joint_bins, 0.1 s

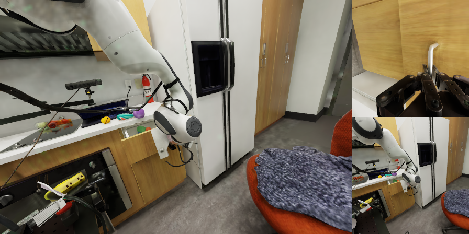R joints -7 43 1 -113 84 121 -61, 582 131 27, 21 84 -50, 15 47 87, 12. Camera 252 -374 355, 62 72 -31, 71 -69 -16

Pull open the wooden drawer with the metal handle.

126 128 127 128 126 126 127 0
